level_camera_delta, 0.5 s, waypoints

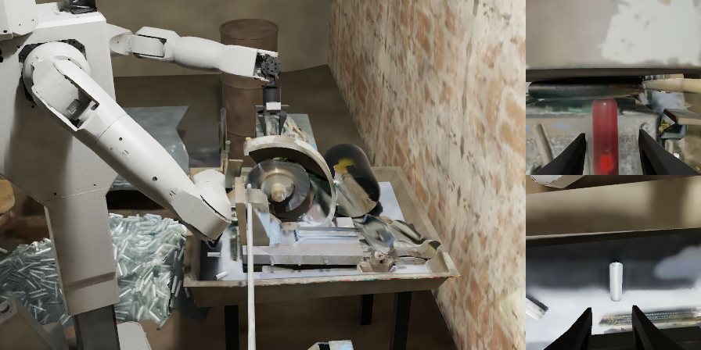R -157 1218 1690, -1 100 1, 3 -1 100, 32. L 29 915 1839, 2 93 -37, -100 0 -5, 43. Camera 1260, 0 50 87, 100 0 0

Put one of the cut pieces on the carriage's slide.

R499514504501500499501 L500500500500500500501
